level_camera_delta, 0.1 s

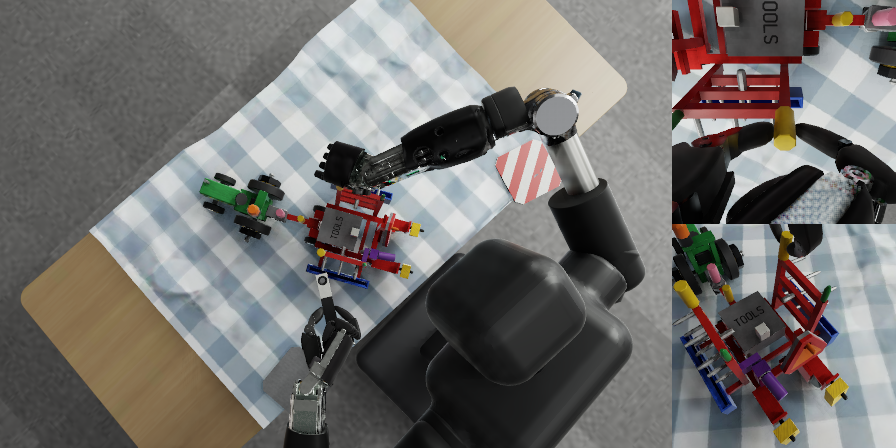R 11 919 176, 0 100 2, -96 0 27, 15, tips 18 31 143, 0 72 138, -2 40 81, -17 39 79, -33 39 78. L -12 910 -66, -14 64 75, 98 0 18, 21, tips 5 30 145, 20 76 136, 14 40 79, 28 40 75, 44 41 72. Camera 1104, 0 99 10, 100 0 0

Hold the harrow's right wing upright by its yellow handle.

R497498489504499499485t500500500i500500500m500500500 L512493505500504501481t500500500i500500500
